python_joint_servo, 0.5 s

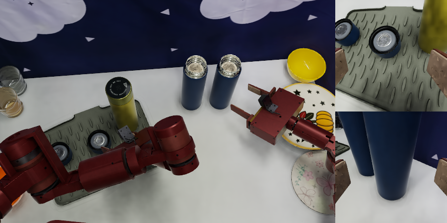R joints 120 -72 -101 -57 96 55 -86, 542 -202 103, 55 79 -26, 82 -57 0, 74. L joints 27 114 153 60 -5 -130 91, 375 125 109, 35 60 -72, 68 -69 -25, 74. Camera 80 -32 962, 42 4 -91, 9 -100 0
right.servo_j([2.096, -1.263, -1.770, -0.987, 1.683, 0.968, -1.501])
right.gripper.move(0.074)
left.servo_j([0.469, 1.982, 2.676, 1.047, -0.087, -2.267, 1.587])
left.gripper.move(0.074)

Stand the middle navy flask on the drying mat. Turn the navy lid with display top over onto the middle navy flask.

left.servo_j([0.490, 1.981, 2.684, 1.054, -0.058, -2.265, 1.578])
